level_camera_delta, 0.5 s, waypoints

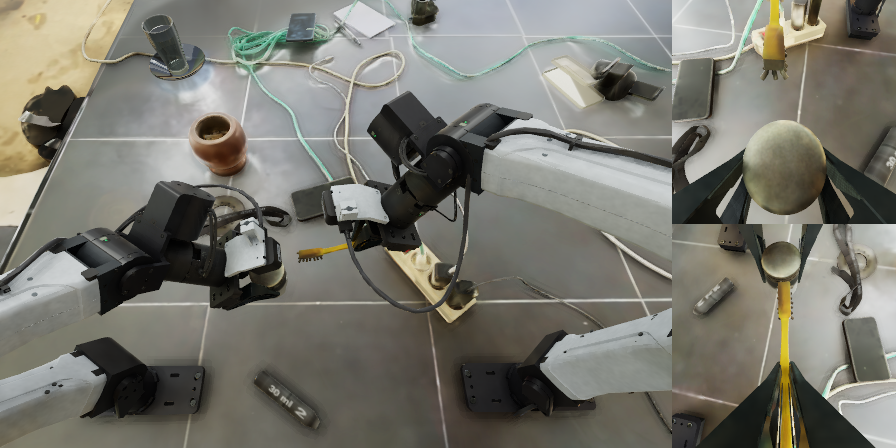R 38 474 227, -51 85 -14, -21 3 98, 10. L -107 529 191, 68 72 11, 18 -2 -98, 56. Camera 619, 0 88 48, 100 -1 0

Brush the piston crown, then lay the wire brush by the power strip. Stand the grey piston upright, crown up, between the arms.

R498488498501499504490 L500499500500500500459
